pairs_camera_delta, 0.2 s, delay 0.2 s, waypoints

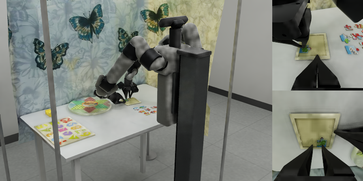R -56 43 2194, -4 92 39, -88 16 -46, 26. L -79 75 2136, 72 38 58, 47 35 -81, 0. Camera 818, 0 -94 -34

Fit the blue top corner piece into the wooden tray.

R: position x=-6 y=+8 z=-4 rotation rx=-1.5 ry=-1.1 rz=+2.6 grip=-26 | L: position x=+2 y=+24 z=-7 rotation rx=-2.7 ry=-0.1 rz=+0.2
